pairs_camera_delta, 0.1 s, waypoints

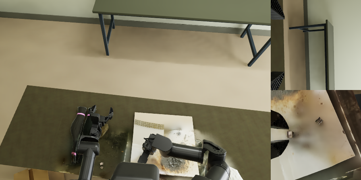R 88 420 1282, -1 49 87, -89 -41 22, 24. L -226 114 1345, 14 -70 70, 99 14 -6, 105. Camera 1374, 1 -50 -87

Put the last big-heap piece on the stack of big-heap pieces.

R: position x=+0 y=+1 z=+0 rotation rx=+0.0 ry=+0.0 rz=+0.0 grip=+3
